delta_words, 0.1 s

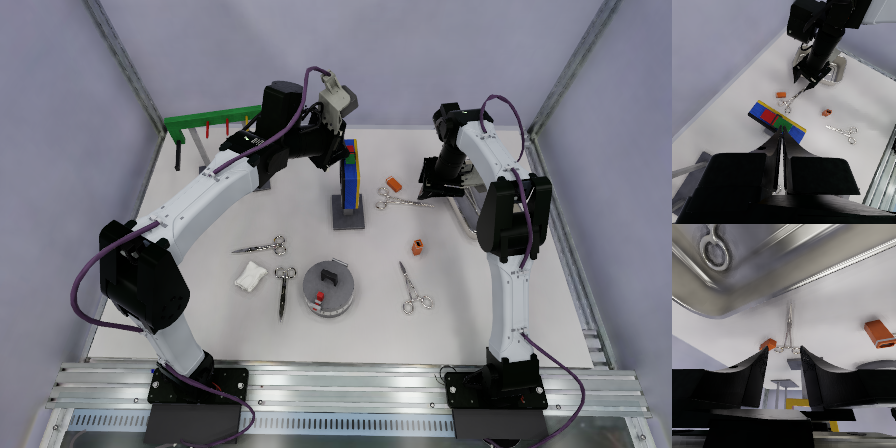R 224 790 588, -1 100 5, -16 4 -99, 49. L 14 584 533, 74 43 51, 57 -1 -82, 0. Camera 854, -1 85 52, 100 1 0

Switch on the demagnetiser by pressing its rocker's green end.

R right 4 down 6 near 8 tipnear 2 cw 1 close 2 L right 6 up 4 near 1 tipaway 1 cw 1 tipright 1
